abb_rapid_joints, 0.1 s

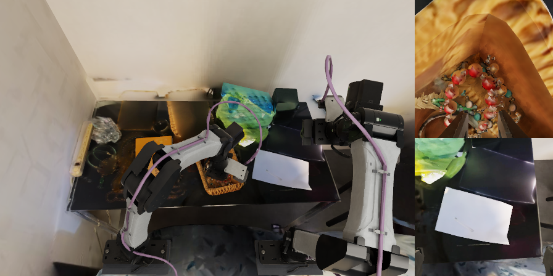R joints -14 75 92 -78 -6 -12, 280 -299 307, 48 -2 -88, 0 -100 2, 90. L joints -44 114 83 -56 10 66, 251 -34 60, -10 -15 -98, -94 34 4, 22. Camera -89 30 893, 52 -1 -86, 0 -100 1
T_ROB_R: MoveAbsJ [-13.6,75.2,91.7,-78.5,-5.5,-12.2], vmax, fine, tool0;
T_ROB_R: g_MoveTo 89.6;
T_ROB_L: MoveAbsJ [-44.0,114.4,82.7,-56.4,10.0,65.7], vmax, fine, tool0;
T_ROB_L: g_MoveTo 21.7;

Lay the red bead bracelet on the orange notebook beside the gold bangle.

T_ROB_L: MoveAbsJ [-43.8,116.3,81.7,-55.8,10.4,65.8], vmax, fine, tool0;
T_ROB_L: g_MoveTo 22.0;
